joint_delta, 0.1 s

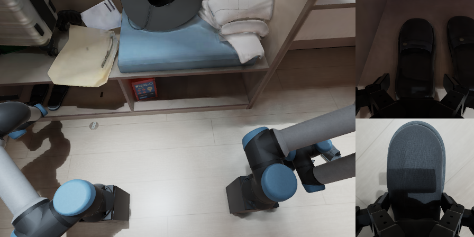R joints -263 -33 142 -203 -87 -38, 189 -675 26, 6 -6 -100, -71 -71 0, 76. L joints -140 -13 66 -181 -116 30, 646 925 74, 70 2 -71, 2 -100 0, 85. Camera -108 -2 1175, 46 -2 -89, -6 -100 -1

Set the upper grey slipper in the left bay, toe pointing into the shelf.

R523486500518499530460 L500500500500500500501
